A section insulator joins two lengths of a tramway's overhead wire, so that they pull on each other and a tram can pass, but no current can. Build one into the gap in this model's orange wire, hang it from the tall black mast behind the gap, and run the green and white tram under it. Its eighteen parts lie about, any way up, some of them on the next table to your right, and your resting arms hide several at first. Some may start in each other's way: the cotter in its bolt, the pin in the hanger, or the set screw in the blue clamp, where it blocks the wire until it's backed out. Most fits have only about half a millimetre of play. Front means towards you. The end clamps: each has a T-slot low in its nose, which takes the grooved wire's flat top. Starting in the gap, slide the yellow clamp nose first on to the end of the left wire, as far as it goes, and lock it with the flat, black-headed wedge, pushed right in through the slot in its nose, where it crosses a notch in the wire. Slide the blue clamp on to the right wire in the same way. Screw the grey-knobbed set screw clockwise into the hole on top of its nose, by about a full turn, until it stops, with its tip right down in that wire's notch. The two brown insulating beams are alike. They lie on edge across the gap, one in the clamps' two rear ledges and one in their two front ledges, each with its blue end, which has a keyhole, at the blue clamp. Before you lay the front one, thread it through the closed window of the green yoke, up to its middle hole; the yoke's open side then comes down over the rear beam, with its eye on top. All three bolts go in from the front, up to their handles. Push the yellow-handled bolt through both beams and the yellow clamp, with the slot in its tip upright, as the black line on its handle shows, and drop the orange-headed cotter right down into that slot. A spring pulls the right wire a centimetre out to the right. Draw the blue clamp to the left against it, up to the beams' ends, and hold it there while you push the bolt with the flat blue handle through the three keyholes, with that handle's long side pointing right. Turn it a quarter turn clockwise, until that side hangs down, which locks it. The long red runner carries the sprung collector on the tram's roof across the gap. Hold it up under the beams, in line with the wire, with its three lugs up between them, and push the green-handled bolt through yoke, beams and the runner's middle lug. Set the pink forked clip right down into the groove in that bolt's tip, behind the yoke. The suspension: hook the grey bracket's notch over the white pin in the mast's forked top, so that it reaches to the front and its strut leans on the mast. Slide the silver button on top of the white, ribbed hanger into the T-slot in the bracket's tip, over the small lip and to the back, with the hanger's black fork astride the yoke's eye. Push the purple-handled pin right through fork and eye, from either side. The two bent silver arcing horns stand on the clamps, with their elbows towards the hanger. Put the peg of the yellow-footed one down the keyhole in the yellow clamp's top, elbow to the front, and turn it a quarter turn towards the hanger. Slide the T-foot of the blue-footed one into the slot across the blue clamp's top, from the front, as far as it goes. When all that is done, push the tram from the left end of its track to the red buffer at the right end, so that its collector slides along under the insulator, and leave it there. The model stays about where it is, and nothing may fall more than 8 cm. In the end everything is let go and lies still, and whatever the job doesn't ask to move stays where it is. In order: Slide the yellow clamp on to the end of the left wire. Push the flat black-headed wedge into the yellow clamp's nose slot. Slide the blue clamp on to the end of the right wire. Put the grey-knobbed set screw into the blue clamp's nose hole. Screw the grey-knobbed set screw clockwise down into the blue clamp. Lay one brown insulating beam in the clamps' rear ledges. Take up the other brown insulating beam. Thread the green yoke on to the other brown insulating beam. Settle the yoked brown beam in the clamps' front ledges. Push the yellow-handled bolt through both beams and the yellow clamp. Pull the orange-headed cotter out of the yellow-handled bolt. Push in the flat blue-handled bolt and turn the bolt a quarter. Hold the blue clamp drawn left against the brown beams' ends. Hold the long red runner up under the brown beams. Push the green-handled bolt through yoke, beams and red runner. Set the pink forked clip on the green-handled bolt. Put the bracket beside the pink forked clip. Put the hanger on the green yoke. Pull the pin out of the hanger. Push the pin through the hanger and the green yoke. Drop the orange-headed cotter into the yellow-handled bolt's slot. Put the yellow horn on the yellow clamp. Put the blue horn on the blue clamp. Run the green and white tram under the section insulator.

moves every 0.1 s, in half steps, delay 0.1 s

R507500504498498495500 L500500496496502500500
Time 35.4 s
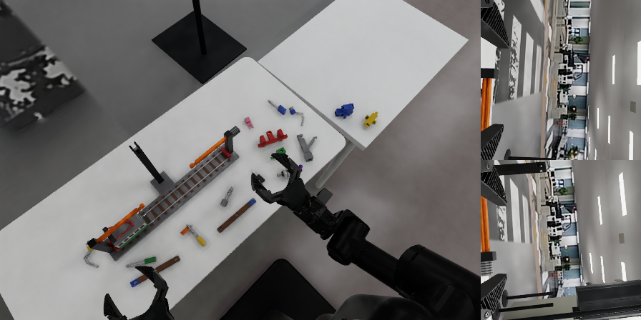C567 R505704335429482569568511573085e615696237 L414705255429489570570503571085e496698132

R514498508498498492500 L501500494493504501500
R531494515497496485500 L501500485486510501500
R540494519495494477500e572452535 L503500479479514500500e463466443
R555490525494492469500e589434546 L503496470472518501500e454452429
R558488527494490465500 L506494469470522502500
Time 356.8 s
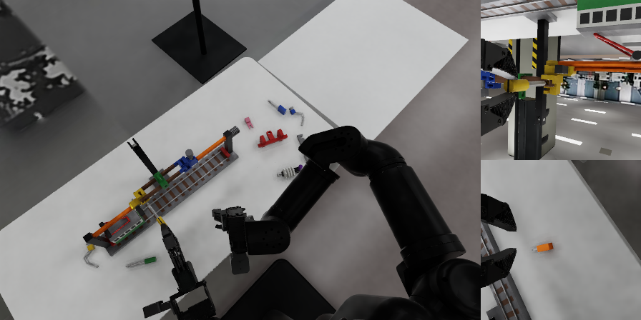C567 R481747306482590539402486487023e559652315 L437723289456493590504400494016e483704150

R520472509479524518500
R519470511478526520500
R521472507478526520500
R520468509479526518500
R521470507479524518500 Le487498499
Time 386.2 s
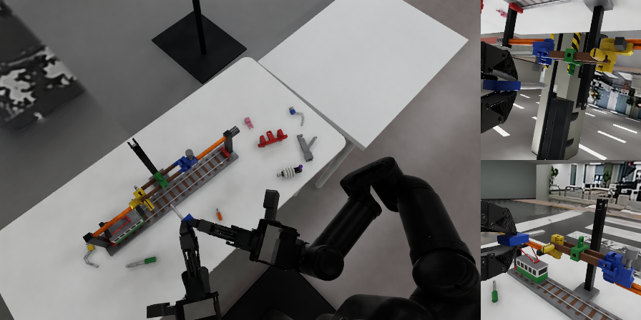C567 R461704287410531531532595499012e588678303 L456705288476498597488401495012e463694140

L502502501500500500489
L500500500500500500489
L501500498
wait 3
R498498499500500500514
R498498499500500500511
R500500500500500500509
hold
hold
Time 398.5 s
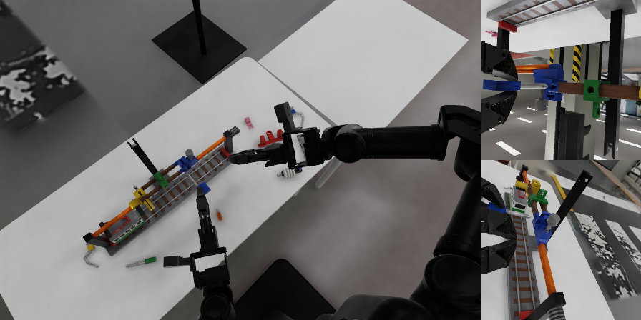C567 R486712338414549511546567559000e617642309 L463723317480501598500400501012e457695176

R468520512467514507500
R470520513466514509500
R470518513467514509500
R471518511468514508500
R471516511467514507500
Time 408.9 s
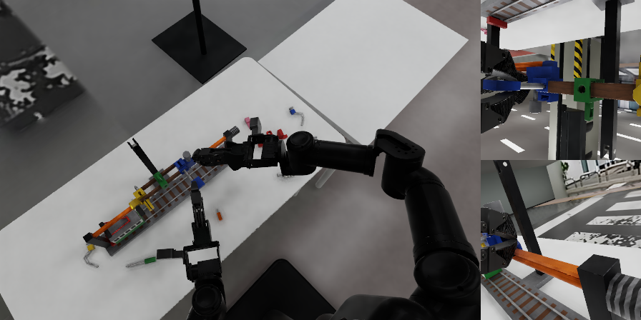C567 R455725343407536509532591472000e590669309 L458724322482499598502400499012e456694180

R495498493 L490500510
R495498493 L493500508
R495498493 L494500506
R495498493 L495500504
R495498493 L496500503
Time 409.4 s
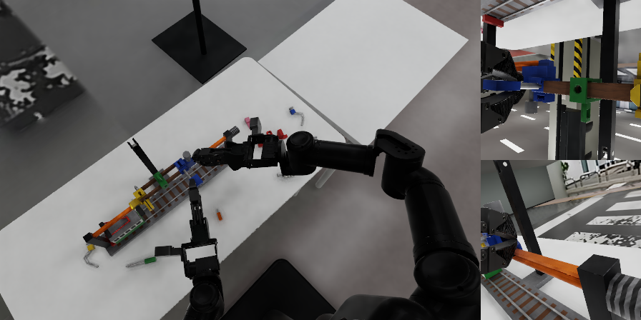C567 R455725343407536509532591472000e590669309 L456724324482499598502400499012e456693181

R495498493
R495498493
R495498493
R495498493
R495498493
R495498493
R495498493
R495498493
R495498493
R495498493
R495498493
R495498493
R495498493 L499500502
R495498493 L497500505
R495498493 L493500508
R495498493 L492500510
R495498493 L493500508
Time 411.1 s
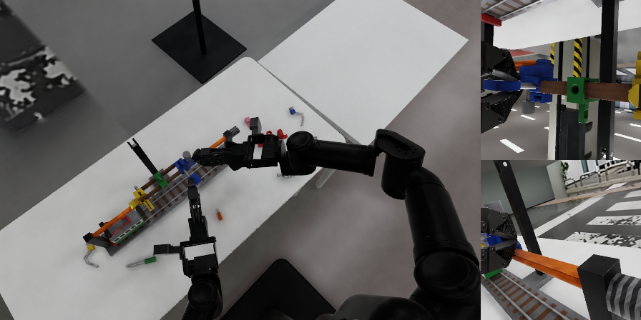C567 R455725343407536509532591472000e590669309 L455724325482499598502400499012e455693182

R495498493 L494500506
R495498493
R495498493
R495498493
R495498493
R495498493
R495498493
R495498493
R495498493
R495498493
R495498493
R495498493
R495498493
R495498493
R495498493 L499498502
R495498493 L496496503
R495498493 L494496506
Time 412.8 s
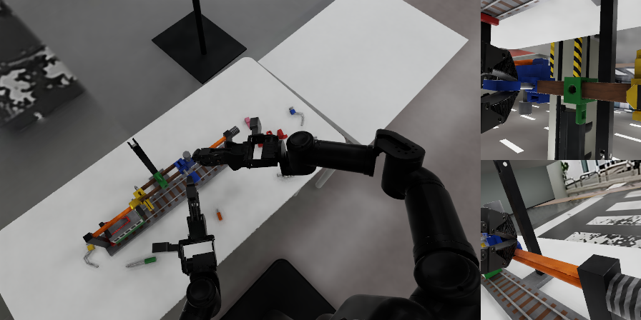C567 R455725343407536509532591472000e590669309 L454724326482499598502400499012e455693184

R495498493 L492496510
R495498493 L493498508
R495498493 L494498506
R495498493 L498498504
R495498493
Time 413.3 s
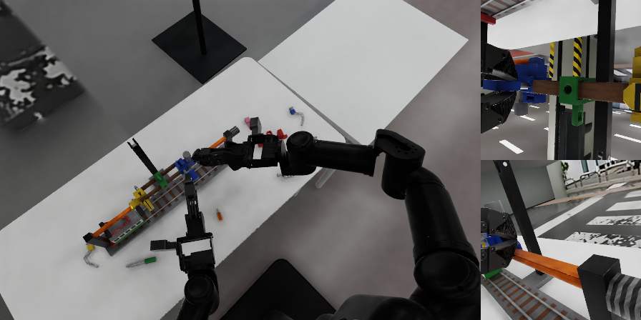C567 R455725343407536509532591472000e590669309 L453723328482499598502400500012e455692185

R495498493
R495498493
R495498493
R495498493
R495498493
R495498493
R495498493
R495498493
R495498493
R495498493
R495498493
R495498493 L499498502
R495498493 L496498503
R495498493 L494498506
R495498493 L492498511
R495498493 L492498511
R495498493 L491498509
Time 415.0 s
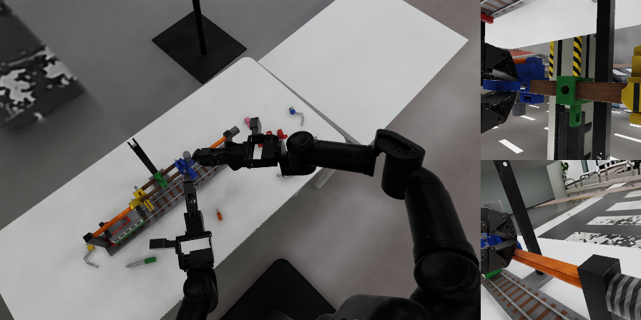C567 R455725343407536509532591472000e590669309 L452723329481499598502400499012e455692186

R495498493 L494498506
R495498493 L495498504
R495498493 L496498503
R495498493 L496498503
R495498493 L496498503
R495498493
R495498493
R495498493
R495498493
R495498493
R495498493
R495498493
R495498493
R495498493
R495498493
R495498493 L497498501496498507490
R495498493 L497498501491498513490
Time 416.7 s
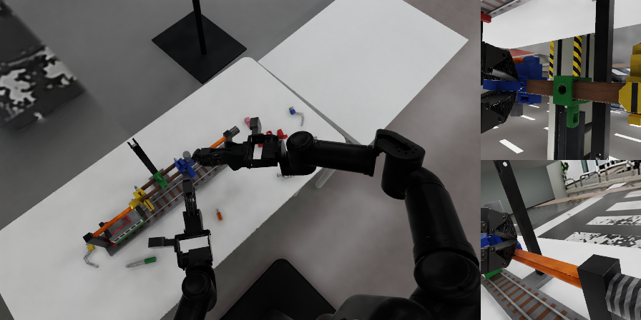C567 R455725343407536509532591472000e590669309 L451723330482499598503400500012e455691187

R495498493 L496498503483498523490
R495498493 L496498503476500530490
R495498493 L497498501475500532490
R495498493 L497498501476498530490
R495498493 L497500501476498530490
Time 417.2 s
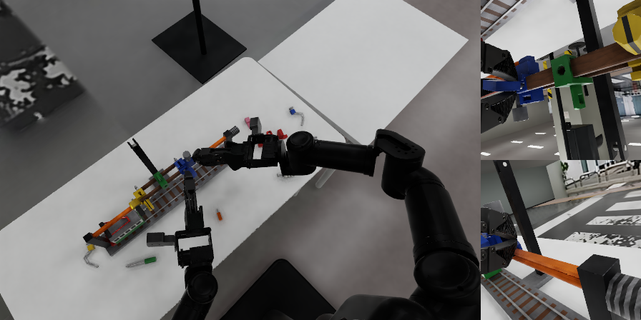C567 R455725343407536509532591472000e590669309 L451723330480512597525405517012e451688188

R495498493 L497500501475498532490
R495498493 L496498500475498532490
R495498493 L496498500477498533490
R495498493 L496498500477498533490
R495498493 L496498500475498532490
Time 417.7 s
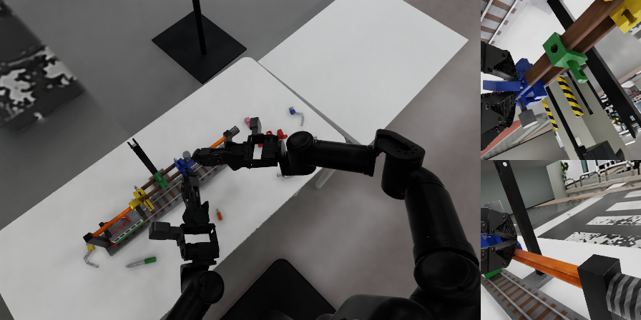C567 R455725343407536509532591472000e590669309 L451724330473525593550421536012e447682194

R497498494 L496498500475498532490
R497498494 L496498500477500533490
R495498493 L496498498477500533490
R495498493 L496498498477498533490
R497498494 L496498500477498533490
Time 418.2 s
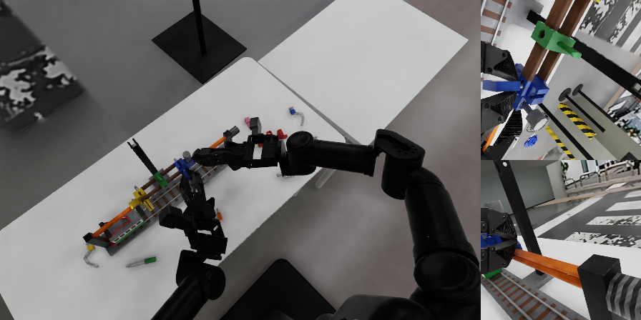C567 R455725343407536509532591472000e590669309 L451724329463536586568447551012e444674201

R497498494 L496498500475498532490
R495498493 L496498500475498532490
R495498493 L496498500477498533490
R495498493 L496498500477498533490
R495498493 L496498500477498533490
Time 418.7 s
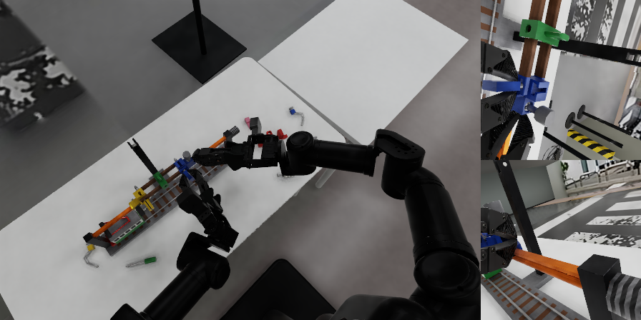C567 R455725343407536509532591472000e590669309 L451724329452541578577477560012e445667209

R497498494 L496496500481500526490
R497498494 L496496500487500520490e509498512
R495498493 L496498500493498512490e508508502
R495498493 L497498501
R495498493 L497498501
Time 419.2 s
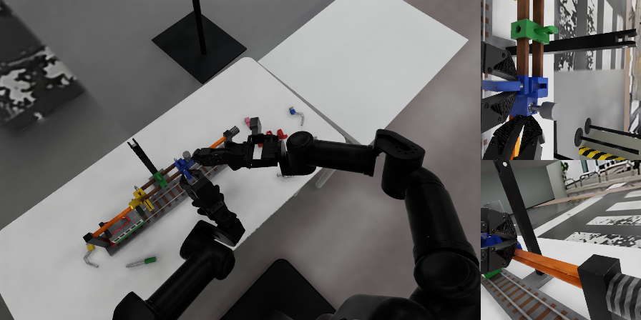C567 R455725343407536509532591472000e590669309 L451724329444542571579501562012e448664215

R497498494 L496498500
R497498494 L496498500
R495498493 L496498500
R495498493 L496498500
R495498493
R497498494
R497498494
R495498493
R495498493
R497498494
R503498499500500500500
R509500505
R518496505
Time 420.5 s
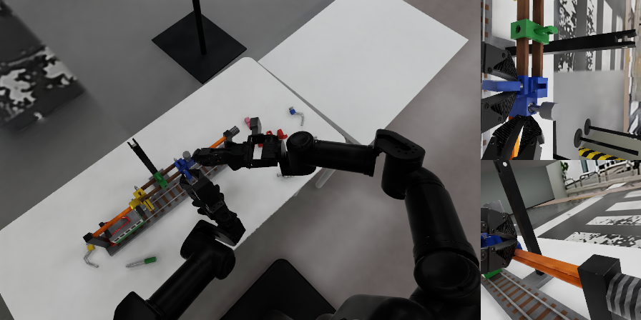C567 R455725343407536509532590472000e590669309 L451724329443542571579502562012e448664215

R523496508
R523496513
R523498517e519504494
R519498520e516506493
R520500518
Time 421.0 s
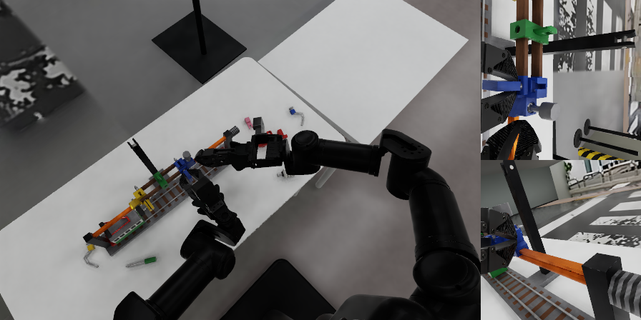C567 R458723342407535507532591472000e593669308 L451724329443541571579502562012e448664215

R520498518
R522500519
R517500519
R512500516
R509502516
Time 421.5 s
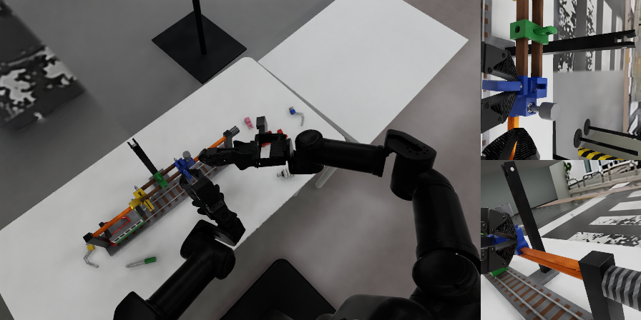C567 R460723342407535507532590472000e595669308 L451724329443541571579502562012e448664215

R509502516
R508502518
R508502518
R506502515
R504500509
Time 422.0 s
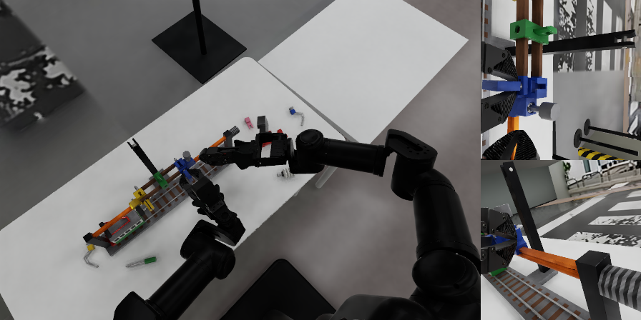C567 R461723343407535508532590472000e595669308 L451723329443541571579502562012e448664215

R503500504
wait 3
L500498500
L500496500
L500496500502500501514
L500496500502500501511
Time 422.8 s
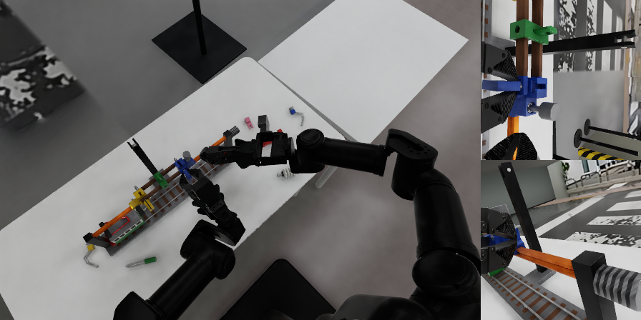C567 R461723344407535508532590472000e595668308 L451723329443541571578501562012e448664215

L500498500500500500509
L504510497
L506512497
L506510497
L505508498
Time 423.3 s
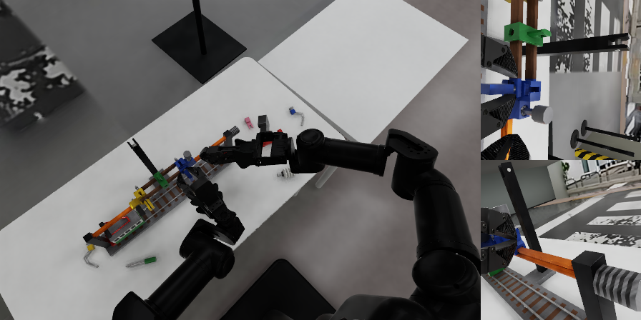C567 R461723344407535508532590472000e595668308 L450722330442540571578501563021e448663215

L509504491
L515498485
L517494482
L516490484e494512485
L512488486e496514486
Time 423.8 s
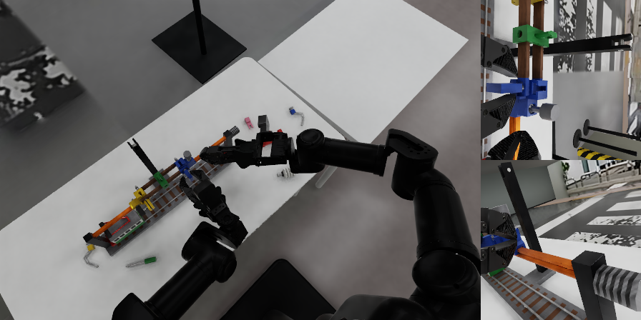C567 R461723344407535508532590472000e595668308 L452721327443541571578502562021e447664214

L511494488
L509496491
L508494490
L508494489
L510492490
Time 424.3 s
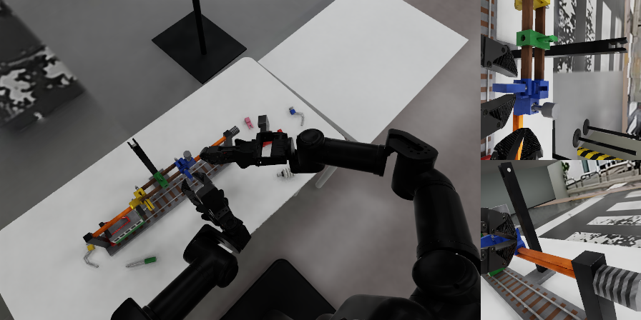C567 R461723344407535508532590472000e595668308 L454720324443541571578501562021e446665212

L506496494
L501496498e501510494
L499498502e503510495
hold
hold
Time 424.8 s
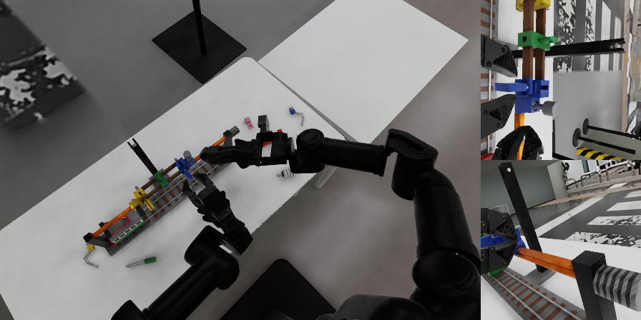C567 R461723344407535508532590472000e596668308 L455719323443541571578501562021e445666210

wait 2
R509498505496502495540 L497496489500502500500
R516494509494504494540 L492494477498504499500
R531488519491508491539 L482490454497508501500
R540486522488510484521 L478484440497512501500
R530488516492506489510 L485488457498510499500
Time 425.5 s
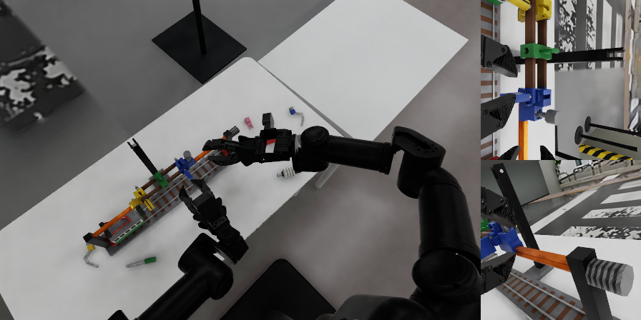C567 R466722347410542510536587465038e599666308 L453718317446542573580502559021e440664205

R526488514491506491500e520500493 L486486458498510499500
R538492518487510486500e524500490 L484484446496512498500
R545486527487512486500 L473484433496512500500
R546488528487510486500 L479480434496514498500
R546494525486510483500 L480480432496514498500
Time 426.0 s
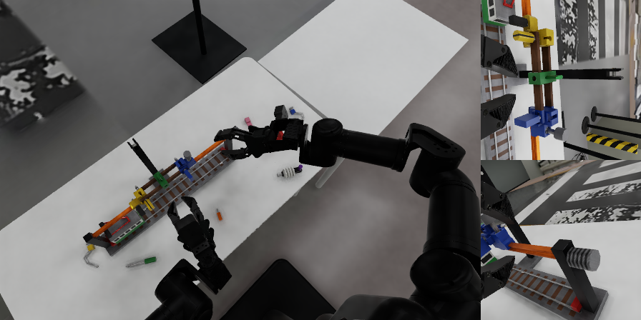C567 R476720352416553512543577453044e605663308 L448715303453545576586502551021e429657189

R545496527486512483500e516498493 L476480432496512498500
R543494526487512486500e512506491 L478482433496514498500
R543498526487512486500 L478482433496514498500
R544502524485510485500 L476482432496512498500
R546500528485510485500 L478482433496512500500
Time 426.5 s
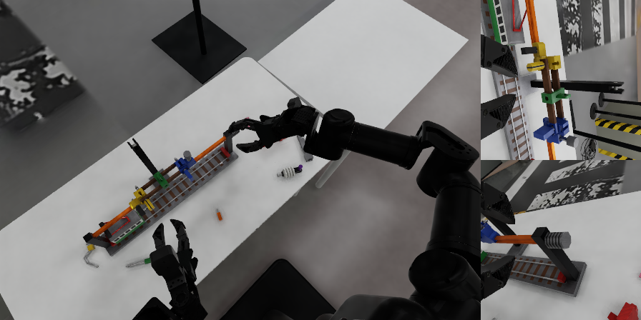C567 R488720358427567512548564440044e609661307 L442711286464548580591502541021e422648167

R545504530485512485500 L476482432496512500500
R545506527487512486500 L475480434496512498500e513472398
R543508526487512486500 L473480433496512498500
R546510525486512483500 L474478435498512499500
R545510527485512485500e481522497 L474478435498512499500
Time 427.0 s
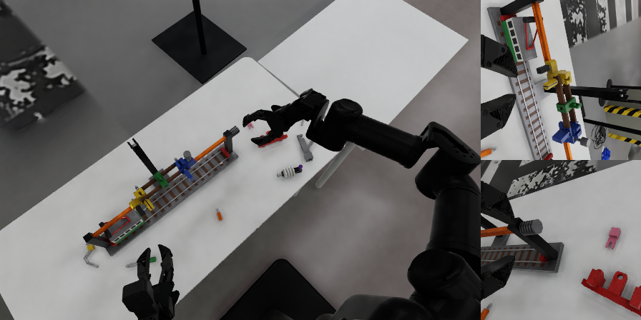C567 R501722365439578510550548428044e609663306 L436707269474552581595501530021e424640142

R542508528485512485500e478528495 L473480433496512498500
R543514526484512487500 L473480433496512500500
R544514529485512485500 L472480434497510501500
R551518532485514482500e469516503 L473478437498510499500
R553524532483514481500e460522503 L472480439498510499500
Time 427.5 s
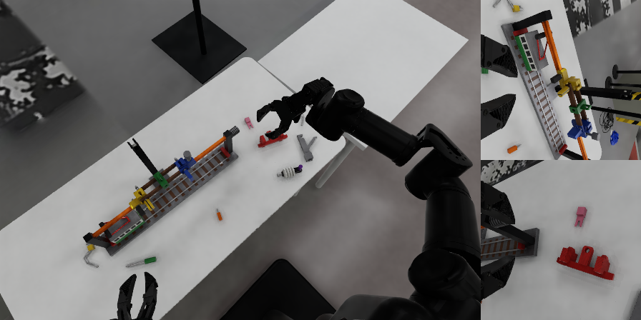C567 R513726371452588505548531418044e604665307 L430704252484555582598500519021e435635120

R538518523486512488500 L477482458499506502500
R540518527487512486500 L483488472499504502500
R549526527485512482500 L491490479
R542526523485512485500 L489492483500502500500
R532528520488510489500 L493494492
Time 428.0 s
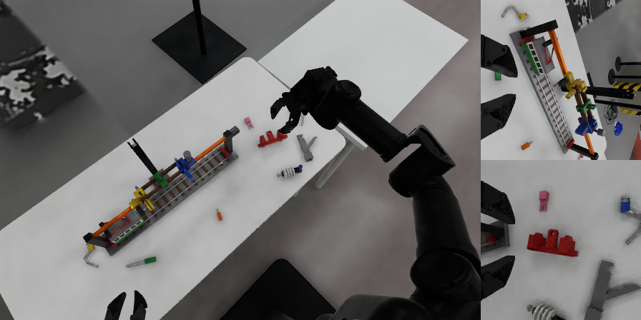C567 R526732378466594497542513410044e596667309 L426701243489556582599500514021e444633111

R528534515490508490500 L495496497
R529534514491506488500 L496498500
R518522510493504492500
R508518507496504495500
R507520504495502497500
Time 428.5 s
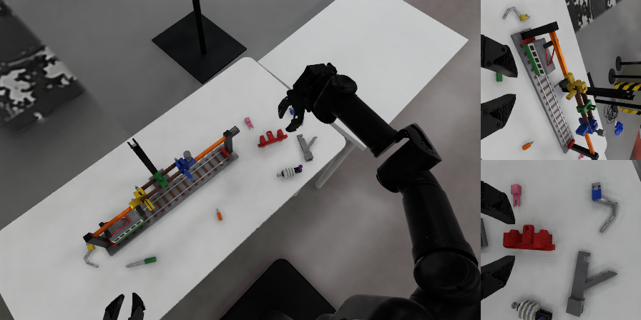C567 R532738382473596493537503407044e589665311 L426701242489556582599500513021e444633110

R506522501
R506518501497502496500
R504516500
R498508499
R498510499
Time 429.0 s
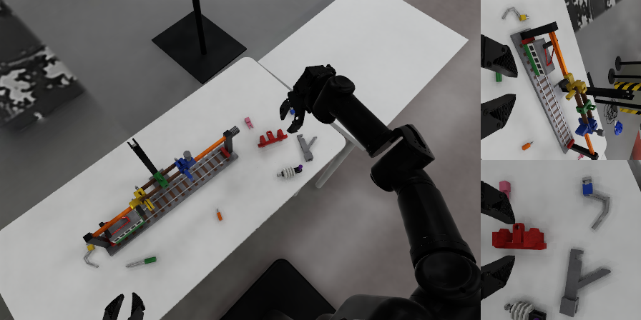C567 R534742383475596491535500406044e585665312 L426701242489556582599500513021e444633110

R496514500498500499500
R495514497
R495508497
hold
hold
